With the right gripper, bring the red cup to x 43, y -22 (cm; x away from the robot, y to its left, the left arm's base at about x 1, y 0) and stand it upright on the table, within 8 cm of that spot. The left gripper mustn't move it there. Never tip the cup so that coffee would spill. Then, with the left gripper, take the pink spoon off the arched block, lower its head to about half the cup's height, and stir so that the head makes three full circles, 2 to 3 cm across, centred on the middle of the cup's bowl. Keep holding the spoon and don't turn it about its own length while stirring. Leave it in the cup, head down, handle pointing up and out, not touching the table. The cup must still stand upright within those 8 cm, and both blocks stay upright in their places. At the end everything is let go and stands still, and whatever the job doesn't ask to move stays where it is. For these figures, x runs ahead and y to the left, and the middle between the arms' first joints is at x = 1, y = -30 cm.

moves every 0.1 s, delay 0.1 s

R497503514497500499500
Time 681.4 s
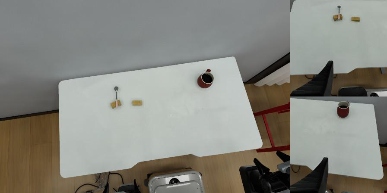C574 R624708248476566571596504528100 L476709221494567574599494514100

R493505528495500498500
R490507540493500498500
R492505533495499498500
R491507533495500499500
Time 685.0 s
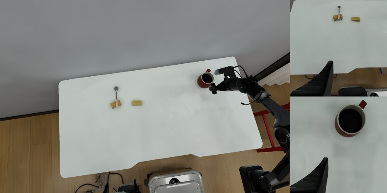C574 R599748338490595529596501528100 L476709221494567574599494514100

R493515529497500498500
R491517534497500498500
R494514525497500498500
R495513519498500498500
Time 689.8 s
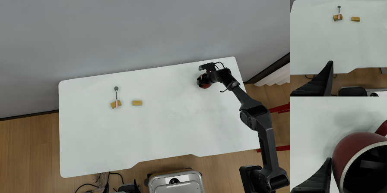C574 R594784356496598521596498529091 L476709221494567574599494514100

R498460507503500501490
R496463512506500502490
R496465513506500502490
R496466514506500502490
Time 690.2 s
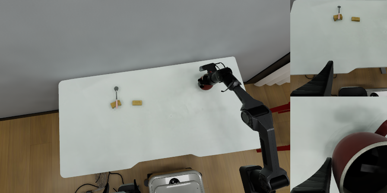C574 R595782354497599517596498529091 L476709221494567574599494514100

R496466513506500502490
R496470513506501502490
R497477511505501502490
R498489506503501502490
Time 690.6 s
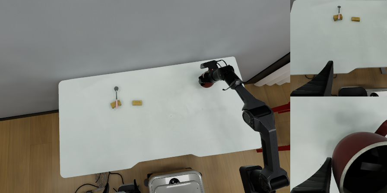C574 R594775357496598521596498529091 L476709221494567574599494514100

hold
R500504499
R500505498
R501505499
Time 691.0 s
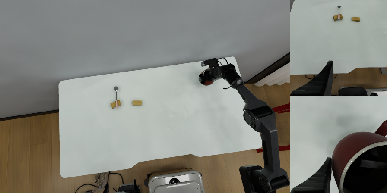C574 R594772358495597523596498529091 L476709221494567574599494514100

R500504499
R500503500
R500503500
R500503500
R500502500
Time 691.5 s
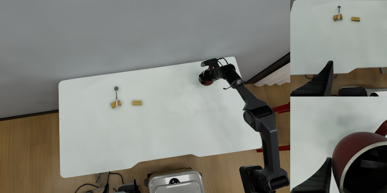C574 R594773358495597523596498529091 L476709221494567574599494514100

hold
hold
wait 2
R491498492500496499490
R481497484500492499490
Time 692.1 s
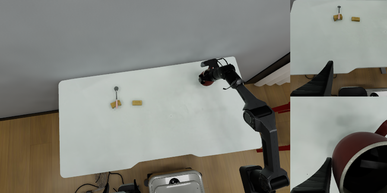C574 R594774357495597522596498529091 L476709221494567574599494514100

R471496476500490500490
R462492472501489500490
R458489473502489501490
R457489473502490501490
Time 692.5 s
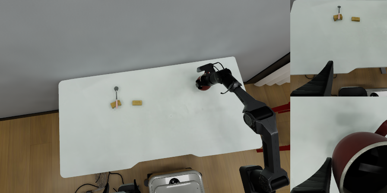C574 R587775350494598520593498536091 L476709221494567574599494514100

R459491473502491501490
R462493473502491500490
R463495472501492500490
R463495472501492500490
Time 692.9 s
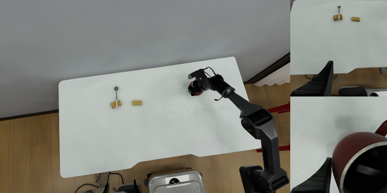C574 R575773341491598520589499546091 L476709221494567574599494514100

R464495473501493500490
R464496472501492500490
R464496472501492500490
R465497472501492500490
